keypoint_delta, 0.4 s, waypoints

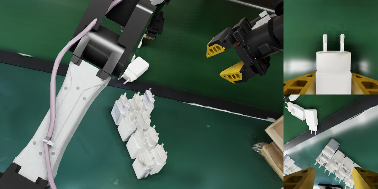R 311 516 482, -41 90 14, 73 42 -54, 43. L 179 684 694, 3 95 32, 100 0 -9, 34. Camera 704, 22 79 57, 96 -27 0

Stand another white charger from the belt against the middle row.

R497481532480483509477495483 L498458495470498508538498503
